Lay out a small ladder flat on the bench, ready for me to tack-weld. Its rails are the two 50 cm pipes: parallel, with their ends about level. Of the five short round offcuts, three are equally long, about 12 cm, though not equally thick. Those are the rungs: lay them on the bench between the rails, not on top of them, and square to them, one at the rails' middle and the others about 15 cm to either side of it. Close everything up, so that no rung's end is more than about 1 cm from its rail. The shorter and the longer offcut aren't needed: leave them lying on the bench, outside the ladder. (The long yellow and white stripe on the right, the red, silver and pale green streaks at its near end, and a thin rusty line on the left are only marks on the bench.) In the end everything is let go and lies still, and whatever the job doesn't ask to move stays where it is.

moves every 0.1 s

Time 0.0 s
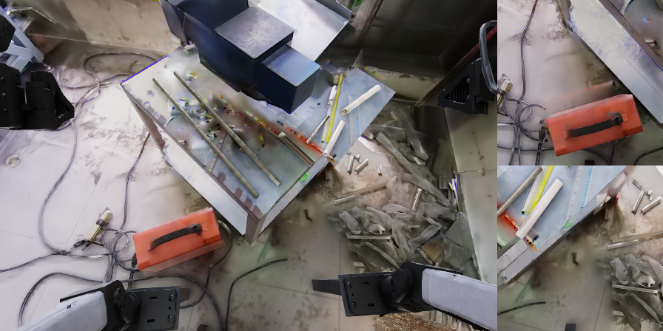C565 R590572313495589545600502507094 L430572303497587548600500506094

R497503503500499500460
R494506505499498501460
R478518517498495503466
R463529528497491505485
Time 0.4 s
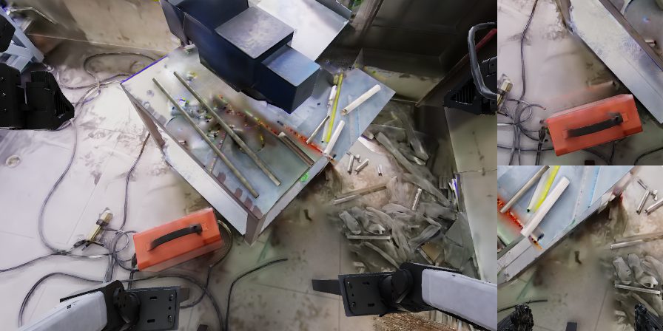C565 R586575315492590543599503511045 L430572303497587548600500506094

R441540539496488507492
R428543544498487507500
R416542545500487507500
R412541543501488506500
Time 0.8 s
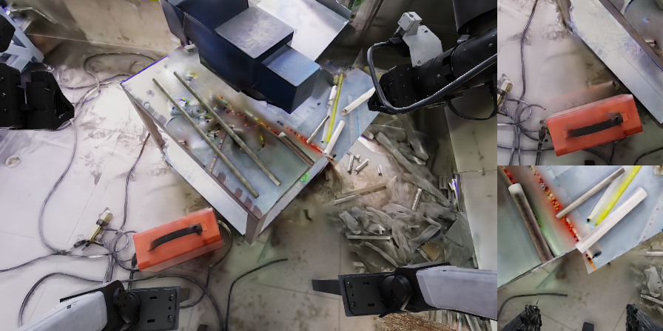C565 R566589324482592534596508528041 L430572303497587548600500506094

R410540541503489505500
R409542538504490503500
R409542534506490501500
R410542532508489499500
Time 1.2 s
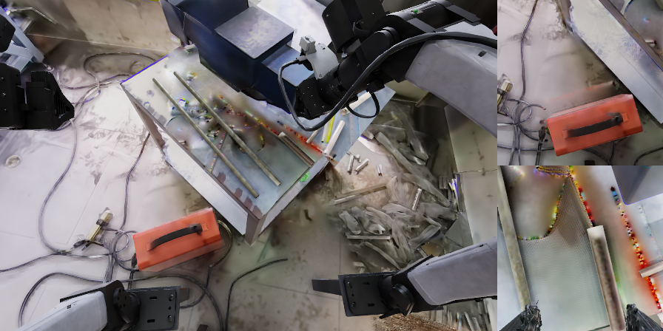C565 R531608332474593527588511547041 L430572303497587548600500506094

R412538533511489499500
R411532534514488501500
R422528532515490502500
R432526528514491502500
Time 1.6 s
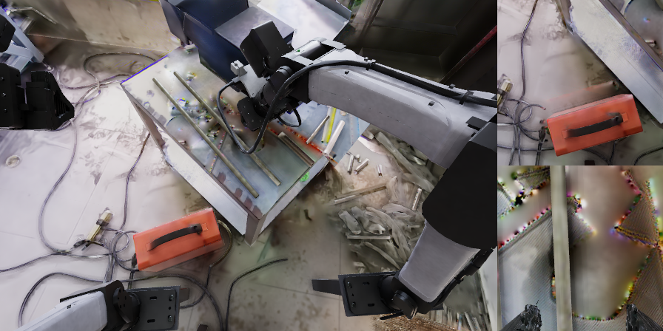C565 R504624337471592528579506561041 L430572303497587548600500506094

R454516523511494501500
R470506520510496501500
R485497516508498501500
R492493514507499501500
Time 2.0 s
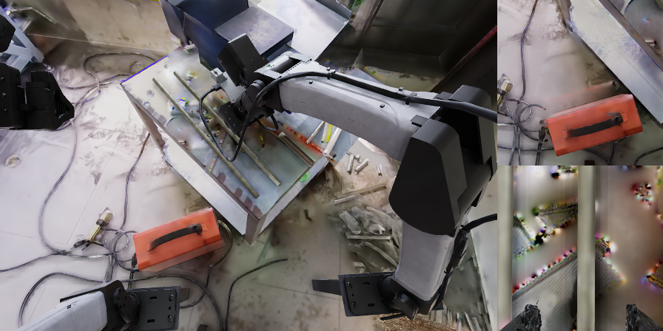C565 R496628340469590532577504564041 L430572303497587548600500506094

R493494511505499500500
R494496509505499500500
R495497509504499500500
R496499507504499499500
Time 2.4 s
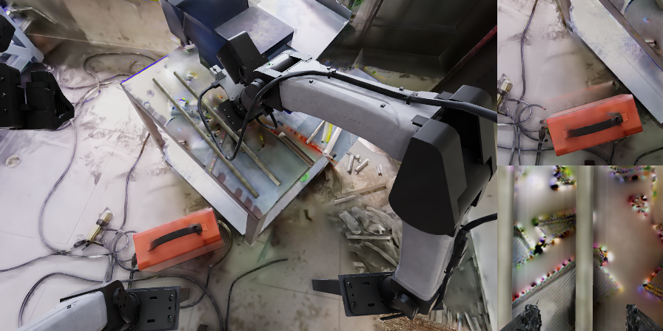C565 R495627341469589534577503564041 L430572303497587548600500506094

R496499506503499499500
R497499504
R498499502
hold
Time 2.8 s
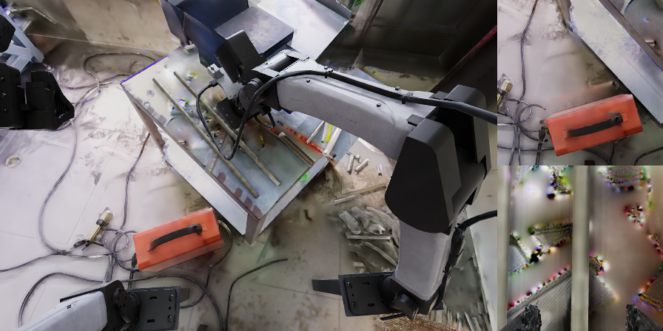C565 R495627343469588535576501564041 L430572303497587548600500506094

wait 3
R500511499498500499500
R501523498496500497500
R503539496493500494500
R505549494491500493500
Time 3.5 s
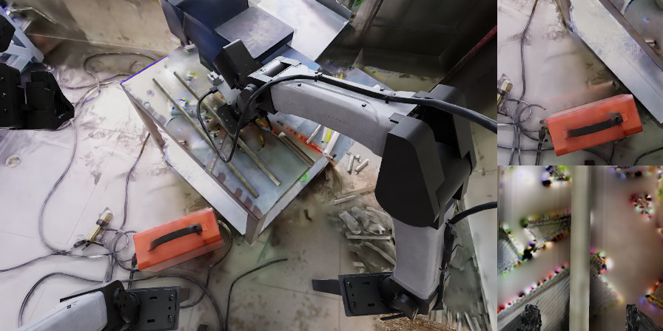C565 R495635342473591532576500565041 L430572303497587548600500506094

R505544494492500493500
R505536493493500494500
R504522495496500497500
R503513496497500498500
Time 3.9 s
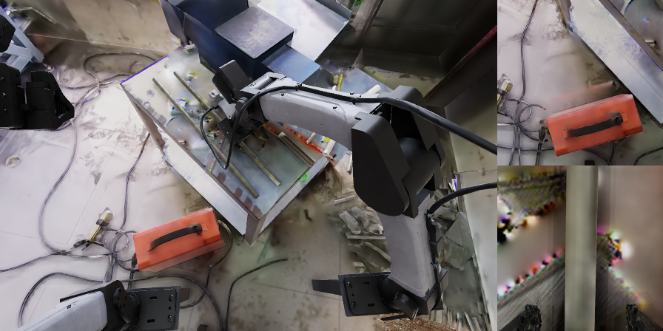C565 R496646341478594526576500565041 L430572303497587548600500506094

R502505497
R503505497
R503505497
R503504497
R503504497
R503504497
R503504497
R502503497
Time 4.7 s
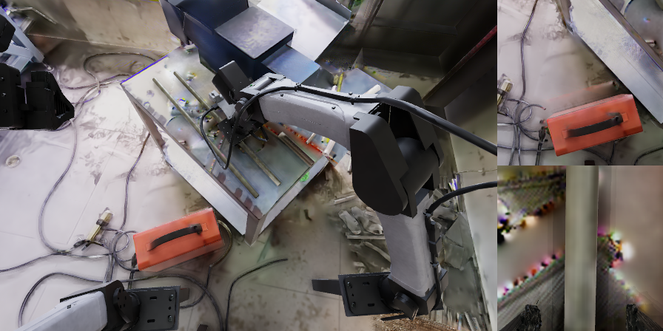C565 R496647341478594526576500565041 L430572303497587548600500506094

R502503497
R502502497
R502502497
R502502497
R502502498
R502502497
R502502498
R502502498
R502501498
R502501498
R501501498
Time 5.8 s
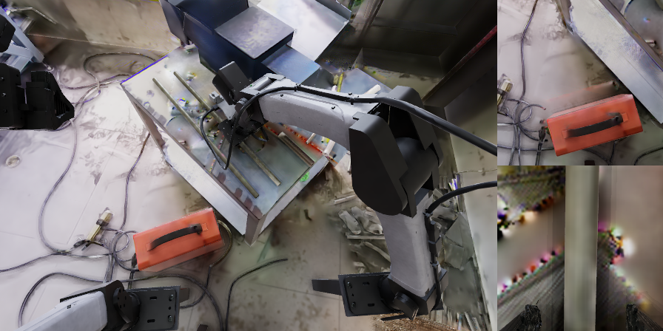C565 R496647341479595525576500565041 L430572303497587548600500506094

hold
hold
hold
R501501500500501500460
R501500500500501500460
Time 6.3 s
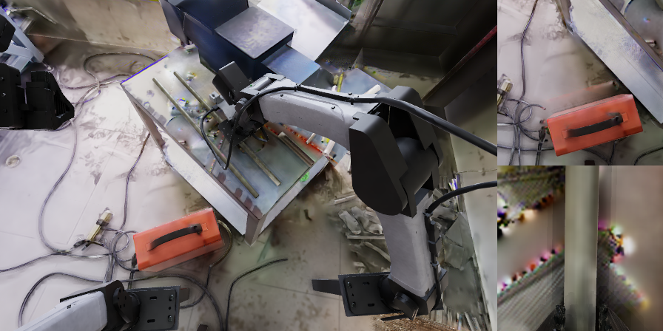C565 R496647340479595525576500565015 L430572303497587548600500506094

R501501500500501500483
R501501500500500500487
R501500500500500500487
R500500500500500500487
R500496501501500500490
R500492502502500501490
R504489508503500500490
R507486513505500499490
R513486520507500497490
R519486527509500494490
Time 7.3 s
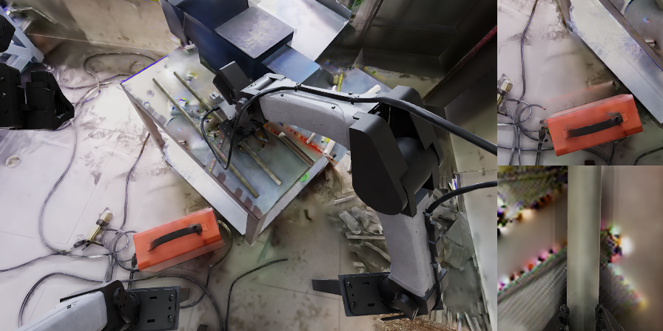C565 R497647341479595525576500565014 L430572303497588548600500506094

R523487532510500493490
R523488534510501492490
R517491529508500493490
R511494523507500495490
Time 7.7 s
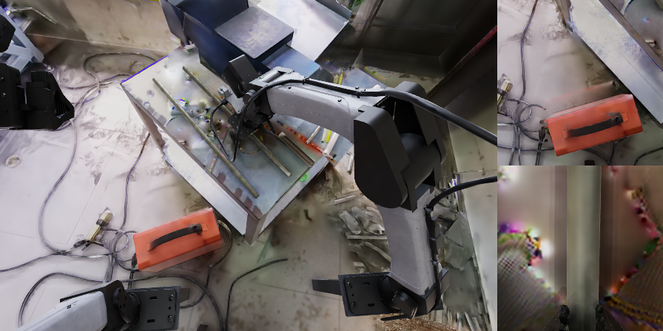C565 R504647347485594529576492565014 L430572303497588548600500506094

R506497516505500496490
R504499513504500497490
R503499512504500497490
R504500512504500497490
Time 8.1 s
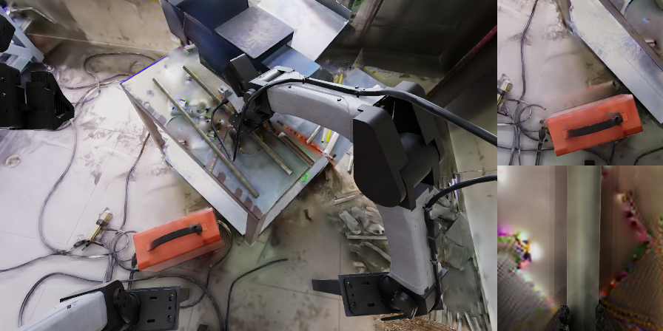C565 R504647348486594530575490565014 L430572303497588548600500506094

R503500511504500497490
R503500511503500497490
R503500511503500498490
R503500511503500498490
R503500509503501498490
R503500507
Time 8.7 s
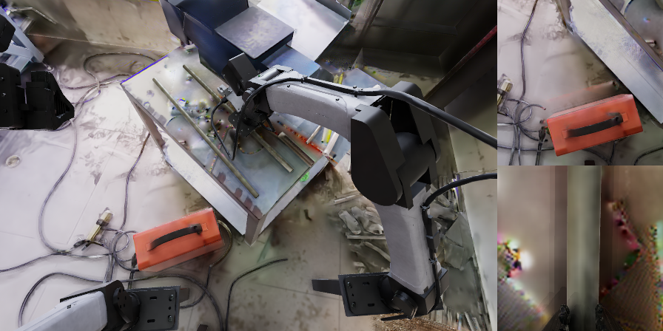C565 R504647349488594531575488565014 L430572303497588548600500506094

R503500505
R502500504
R501500503
R501500503
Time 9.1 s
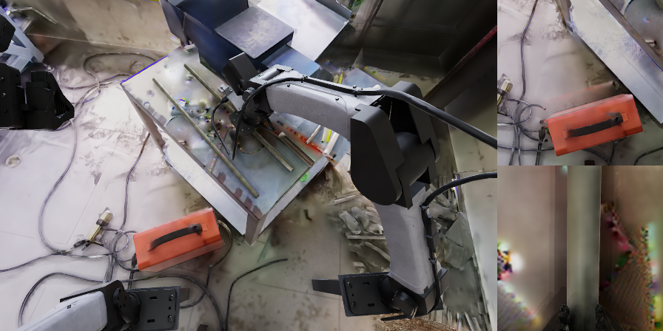C565 R505647350489594532575486565014 L430572303497588548600500506094

R500500502
hold
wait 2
R499500501500500501517
R499500501500500501517
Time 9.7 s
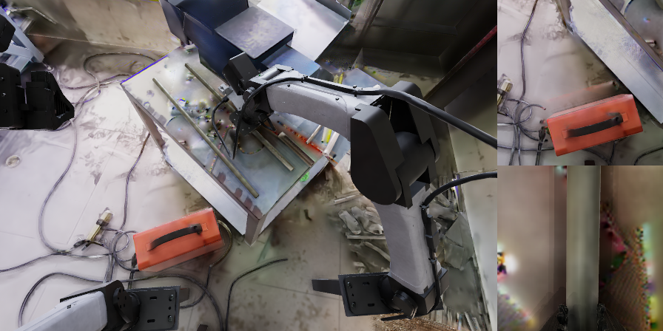C565 R506647351489594533575486564022 L430572303497588548600500506094

R499500500500500501514
R496500496
R495500495
R496500495
R496491497500499502500
R496482499502499503500
R491454501507499507500
R487425503511499511500
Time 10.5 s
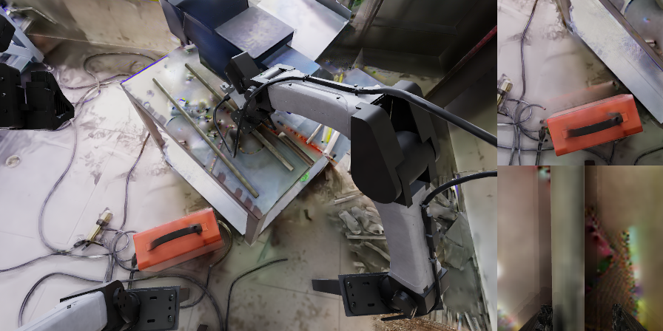C565 R506647352489593534576485563029 L430572303497588548600500506094

R473412497512499515500
R459403489512499518500
R441425477505499518512
R430452467498499516512
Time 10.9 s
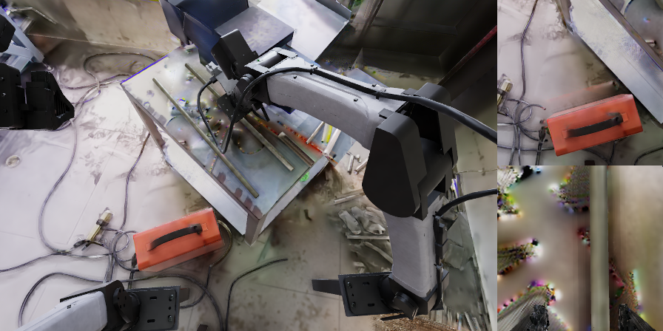C565 R497631352479588543577487563034 L430572303497588548600500506094

R436476463493500512506
R446500464489500508500
R470514471488501503500
R485512479489502501500
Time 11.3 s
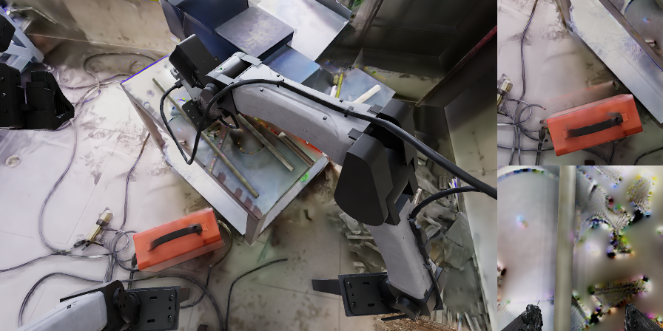C565 R476628342470588538575498566040 L430572303497588548600500506094

R495499487493502502500
R495488493496502504500
R497485495498501503500
R497485495498501503500
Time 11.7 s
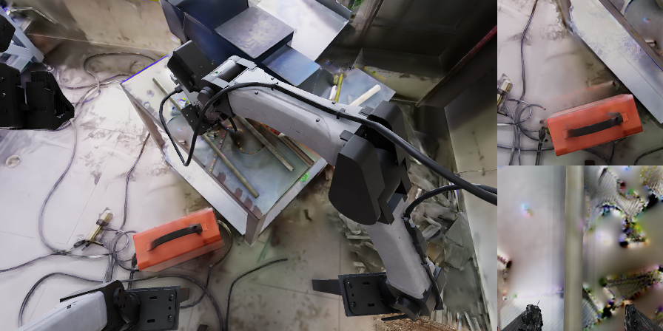C565 R476630341471589536577499564040 L430572303497588548600500506094

R497486495498500503500
R498488495498500503500
R499489495
R499490497
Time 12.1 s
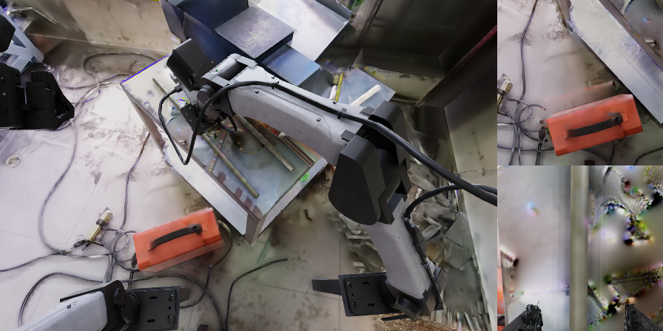C565 R475630340470589534577502564040 L430572303497588548600500506094

R499490498
R499489500
R499489500
R499490501
R499490501
R499490501
R500490501
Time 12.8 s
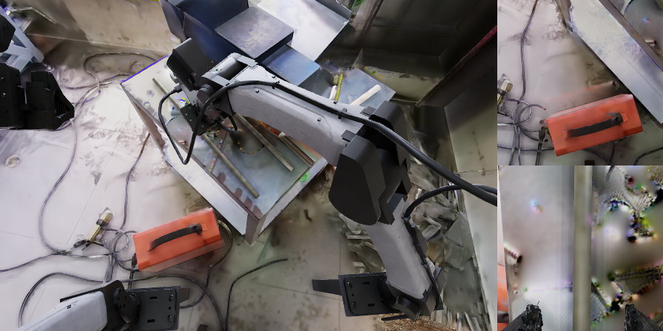C565 R475629339470589533577502564040 L430572303497588548600500506094

R500491501
R500494501
hold
R500503500
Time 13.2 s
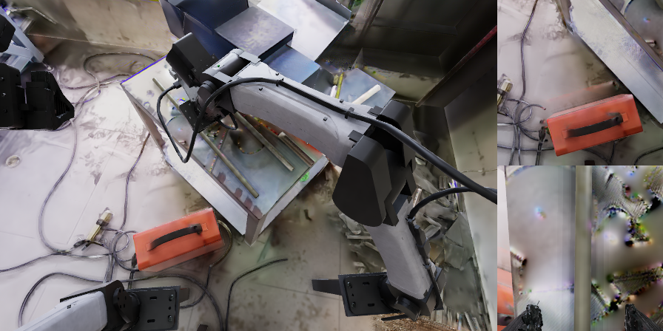C565 R475626340468588534577503564040 L430572303497588548600500506094

R500503500
R500503500
R500503500
R500503500
R500503501
R500503500
R500503500
R500503500
R501515500498500497500
R501526499497500496500
R503543498495500493500
R504560496492500491500
R506568495491500489500
R507568494491500490500
R506551495493500492500
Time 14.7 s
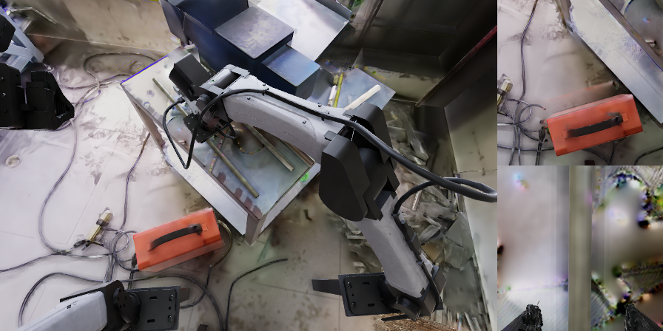C565 R476639339475592529577501564040 L430572303497588548600500506094

R504537496495500494500
R504530497496500495500
R503528497496500496500
R503526497497500496500
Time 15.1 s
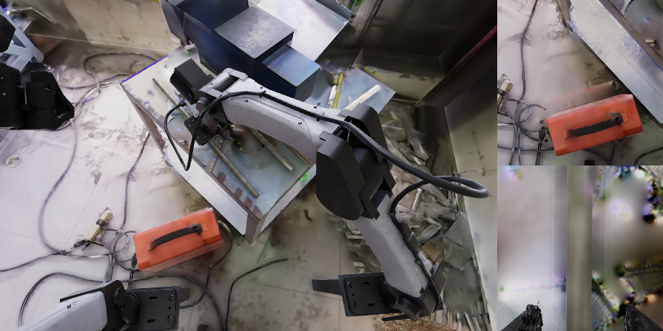C565 R477641339476593528577501564040 L430572303497588548600500506094

R503525497497500496500
R503525497497500496500
R503525497497500496500
R503523497497500496500
R502515498498500498500
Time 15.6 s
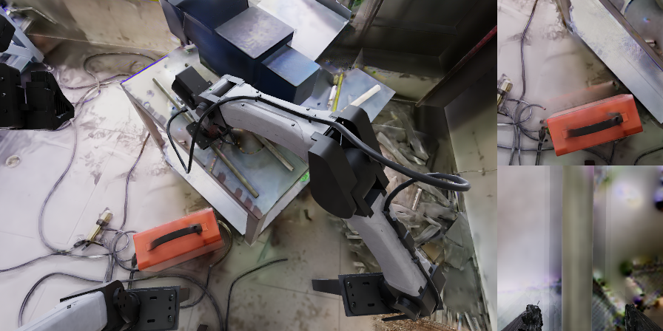C565 R477647338479594525577500564040 L430572303497588548600500506094

R500505499
R499498500
R499498500
R499498500
R499498500
hold
R499498500
hold
R500498500
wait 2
R500498500500500500460
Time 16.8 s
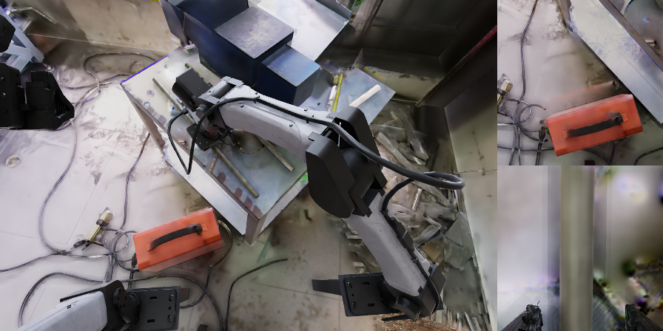C565 R478648338479595525577500564029 L430572303497588548600500506094

R500498500500500500460
R500498500500500500482
R501499501500500500487
R500498501500500500487
R501499501500500500487
R499495500
R498492500501500501490
R494489495
R489487489502500501490
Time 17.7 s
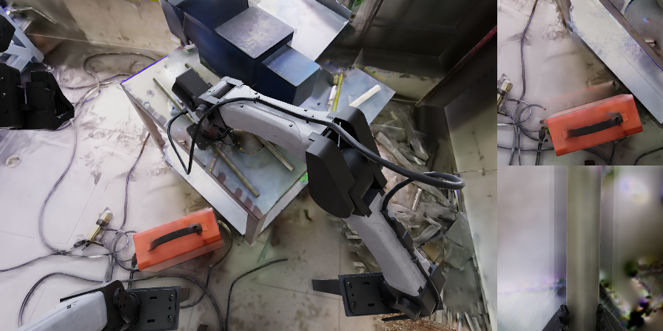C565 R477648337479595525577501564014 L430572303497588548600500506094

R484488482
R481488477502499501490
R485491481
R493494488502500500490
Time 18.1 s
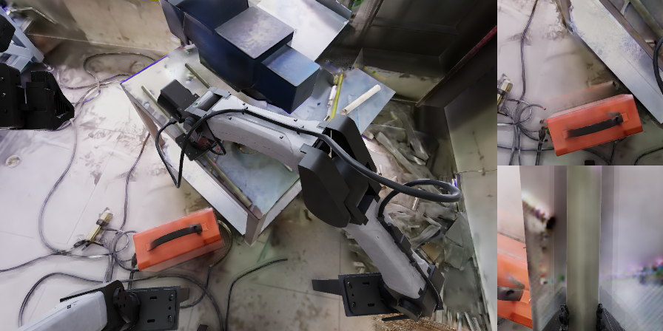C565 R471648330477595523575502566014 L430572303497588548600500506094

R500496497502502499490
R503498500
R503499501
R503499501501501499490
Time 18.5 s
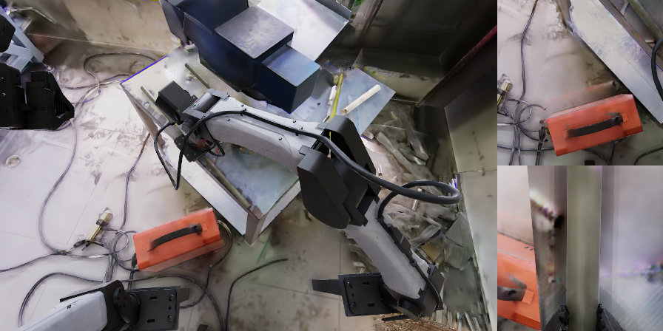C565 R471648329477594524575502566014 L430572303497588548600500506094

R503499500
R503499500
R503499501
R504499500
R503499500
R503499500
R503499500
R503499500
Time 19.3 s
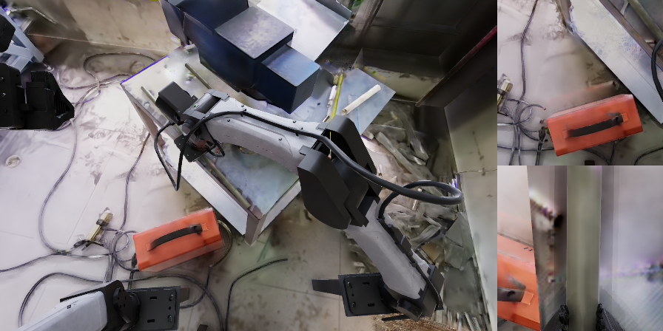C565 R471648329477594524575501566014 L430572303497588548600500506094

R503499500
R503499500
R502499500
hold
